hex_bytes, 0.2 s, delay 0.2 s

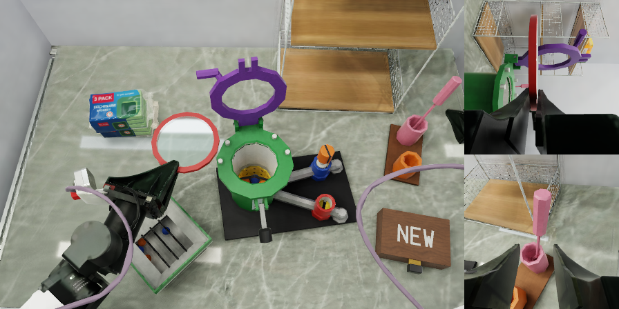R 450 692 421, -29 14 95, 95 17 27, 40. L -130 636 277, 31 1 95, -1 -100 2, 8. Camera 869, -3 90 43, 100 3 0

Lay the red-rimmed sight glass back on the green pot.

80080080080080080086D6C48447C27DB7437ECFFF
